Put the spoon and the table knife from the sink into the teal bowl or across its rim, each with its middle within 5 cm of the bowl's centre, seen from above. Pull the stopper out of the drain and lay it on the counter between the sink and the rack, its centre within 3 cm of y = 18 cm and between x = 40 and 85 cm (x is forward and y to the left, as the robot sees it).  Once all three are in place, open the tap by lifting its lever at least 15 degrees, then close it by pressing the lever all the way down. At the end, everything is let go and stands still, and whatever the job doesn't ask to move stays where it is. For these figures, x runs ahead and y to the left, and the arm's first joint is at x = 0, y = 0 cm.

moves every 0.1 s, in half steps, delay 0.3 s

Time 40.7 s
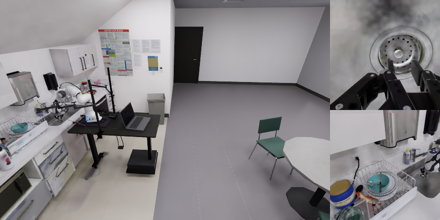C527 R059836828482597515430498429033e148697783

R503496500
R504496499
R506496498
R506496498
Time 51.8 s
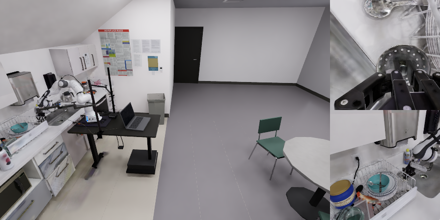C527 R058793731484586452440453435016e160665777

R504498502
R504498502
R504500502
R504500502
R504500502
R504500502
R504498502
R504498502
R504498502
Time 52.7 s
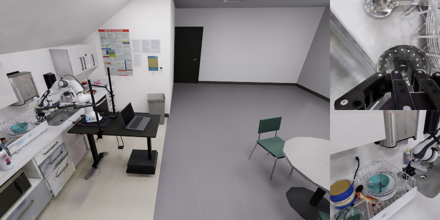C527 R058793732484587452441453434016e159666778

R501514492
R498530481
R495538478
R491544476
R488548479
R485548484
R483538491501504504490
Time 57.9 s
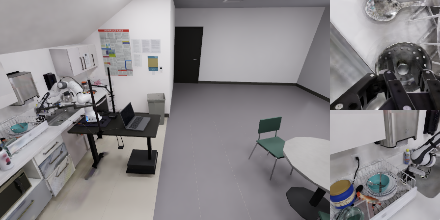C527 R058800729484587453440453435033e158668777

R502396634502534512500
R499402646503542513500
R495412652504546515500
R493420649505548516500
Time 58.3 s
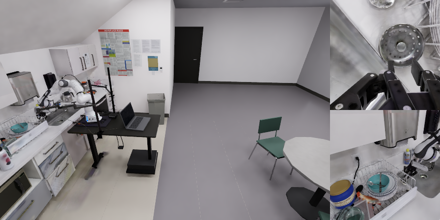C527 R057787745475586455434451443033e164661780

R489422647505548516500
R485422645505550516500
R480420646504550518500
R474420648504552518500
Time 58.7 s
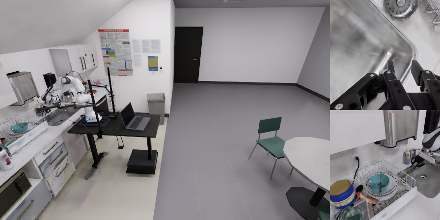C527 R055774770459584465426447459033e173652784

R467422649502552516505
R462426648502554516505
R451430651501554517500
R440432653501554517500
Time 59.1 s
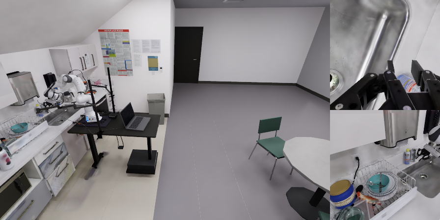C527 R052762793445581479423441476036e179648785

R429440651499554518500
R420450647499554518500
R412486605500540513500
R407524566500524510500
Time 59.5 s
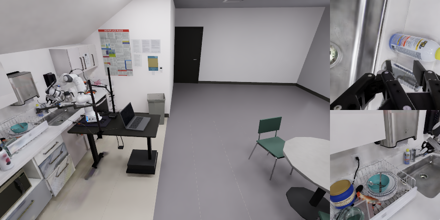C527 R049753814437577494423437493038e180648786

R421538532499512506500
R435538518501506504500
R453528515502506503500
R463514514502506503500
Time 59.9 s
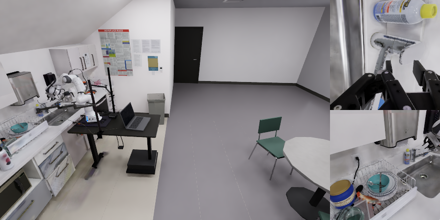C527 R041750826433575503426433505038e177650786

R467508511502504503500
R471508508
R475510507
R482512506
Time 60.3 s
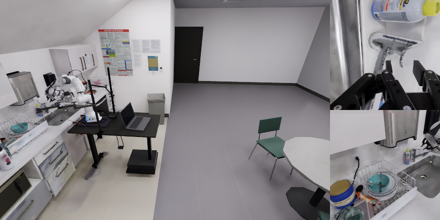C527 R039752827433574503426433505038e173654787

R490508503
R497502502
R500498500
R503494500
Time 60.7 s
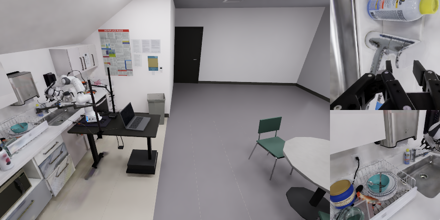C527 R036754828433574505427432506038e171656788

R504496499
R506498498
R506498498
R506498498
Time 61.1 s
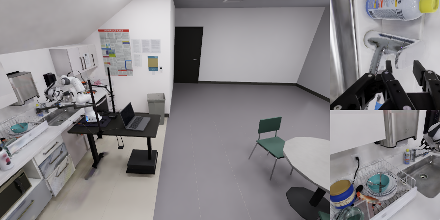C527 R035753828432573505427432506038e171657788

R506498498
R506498498
R506498498
R506498498
R506498498
R506498498
R506500498
R506500498
R506502498
R504502499
hold
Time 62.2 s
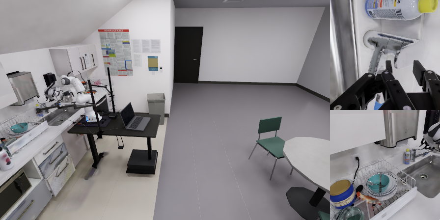C527 R035753828432573505427432506038e171656788

hold
hold
hold
R487514503
